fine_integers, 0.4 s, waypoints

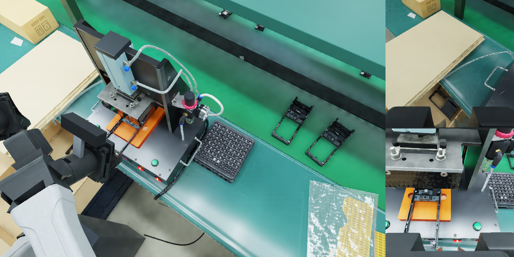R 259 172 183, 77 -3 -64, 1 -100 5, 22. L 210 414 219, 56 50 -66, 67 -75 0, 12. Camera 202 -94 745, 37 22 -90, 51 -86 0
25933,17237,18305,28031,418,13176,2248,21033,41428,21877,-24493,-9327,-11044,1183

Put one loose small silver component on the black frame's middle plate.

25954,16850,19922,28043,93,13648,2227,21035,41430,21883,-24493,-9327,-11043,1267
